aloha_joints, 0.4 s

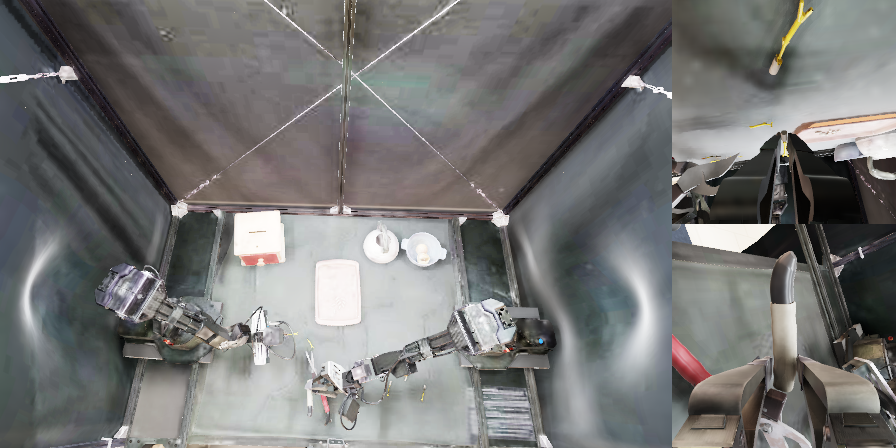R joints 18 22 26 1 -21 -64, -167 73 90, -27 85 -45, 33 52 79, 19. L joints -19 -4 69 -56 -28 39, -16 161 44, 18 -72 -67, 98 11 14, 3. Camera -215 21 1247, 44 -1 -90, 2 -100 2
[-0.323, -0.069, 1.205, -0.979, -0.493, 0.686, 0.05, 0.310, 0.391, 0.446, 0.024, -0.375, -1.119, 0.29]

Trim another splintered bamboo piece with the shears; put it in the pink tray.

[-0.473, 0.234, 1.067, -0.949, -0.829, 0.268, 0.00, 0.311, 0.410, 0.457, 0.014, -0.377, -1.140, 0.00]
